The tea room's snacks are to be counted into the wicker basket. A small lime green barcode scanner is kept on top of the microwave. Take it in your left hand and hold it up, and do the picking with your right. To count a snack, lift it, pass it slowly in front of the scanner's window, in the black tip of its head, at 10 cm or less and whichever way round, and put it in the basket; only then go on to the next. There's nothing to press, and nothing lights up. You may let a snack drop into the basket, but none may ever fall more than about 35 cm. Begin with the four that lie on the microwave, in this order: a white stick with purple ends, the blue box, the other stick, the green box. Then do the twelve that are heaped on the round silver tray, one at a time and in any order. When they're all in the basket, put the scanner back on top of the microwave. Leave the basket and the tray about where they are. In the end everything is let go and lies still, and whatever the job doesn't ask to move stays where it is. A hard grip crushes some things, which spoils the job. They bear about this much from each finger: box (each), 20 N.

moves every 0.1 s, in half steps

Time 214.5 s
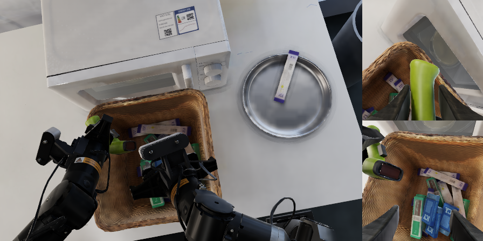C577 R479655261457580542589528536059 L443660279491573567551445566031

R500506502
R500506502
R525506517498504496500
R550508533494508494500
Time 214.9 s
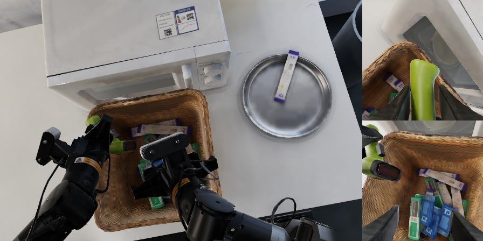C577 R479656262457580542589528537059 L443660279491573567551445566031

R568508544492512494500
R576512544488514491500
R580516543487514489500
R578516540487514489500
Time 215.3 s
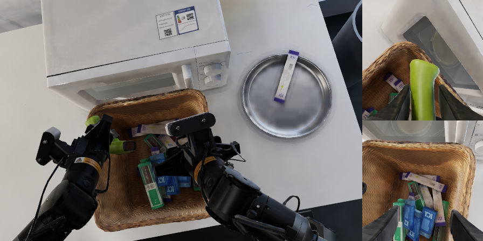C577 R492656271464583542592526528059 L443660279491573567551445566031

R578518540484514491500
R578518540484514491500
R576518538484514491500
R576520538484514491500
